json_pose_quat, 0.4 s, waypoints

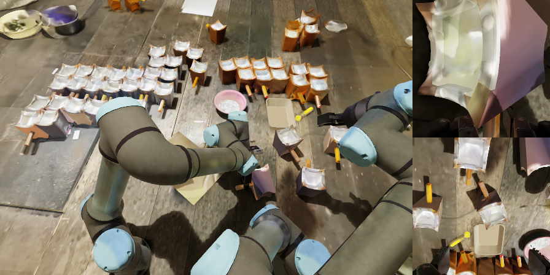R 377 -371 400, 46 1 -89, 0 100 1, 88. L 301 -134 43, -61 -19 -77, -74 -22 64, 34. Camera -101 21 1009, 55 2 -83, 5 -100 1
{"right": {"position": [0.377, -0.371, 0.400], "rotation": [0.237, 0.000, 0.972, 0.007], "gripper": 0.088}, "left": {"position": [0.301, -0.134, 0.043], "rotation": [0.273, 0.755, -0.561, -0.201], "gripper": 0.034}}

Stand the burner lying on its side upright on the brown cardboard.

{"left": {"position": [0.299, -0.135, 0.041], "rotation": [0.271, 0.756, -0.561, -0.203], "gripper": 0.026}}
